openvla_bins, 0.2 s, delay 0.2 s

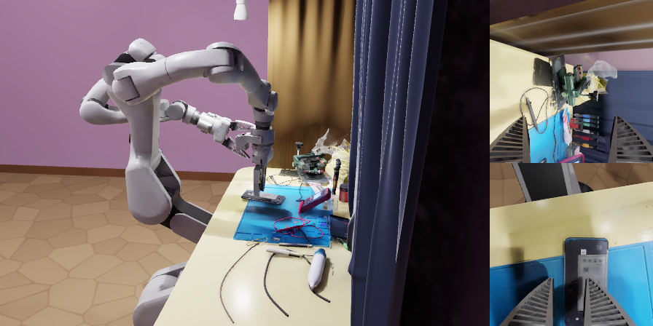R 53 98 1931, -4 94 35, 34 -31 89, 44. L 36 -79 2124, 92 40 1, 38 -85 -36, 119. Camera 802, 0 -94 -34

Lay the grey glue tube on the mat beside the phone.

128 128 128 128 128 128 98 128 128 128 128 128 128 253
